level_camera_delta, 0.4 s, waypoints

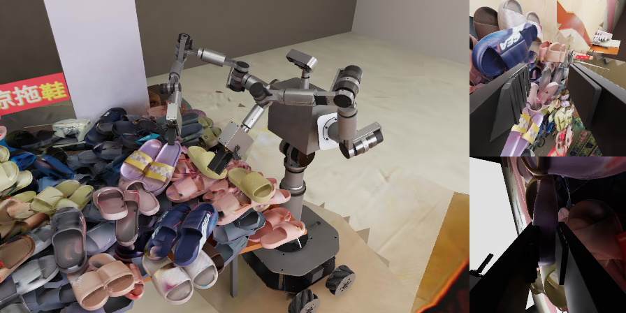R -273 838 1323, -3 51 -86, -1 86 51, 14. L -67 745 1016, -59 66 -47, -38 -74 -56, 40. Camera 1197, 0 56 83, 100 0 0

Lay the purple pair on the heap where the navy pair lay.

R499507500500500500486 L500505501499500499500
